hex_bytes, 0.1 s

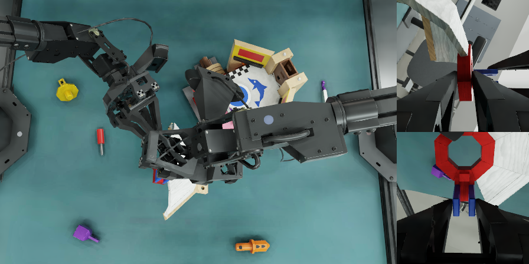R -33 570 55, -47 88 -11, 88 45 -13, 22. L -60 612 119, 58 18 -80, 45 -89 12, 12. Camera 784, 3 98 21, 100 -3 0

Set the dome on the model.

7FB8017FD80080080087B7F67FF7FB800800800FFF
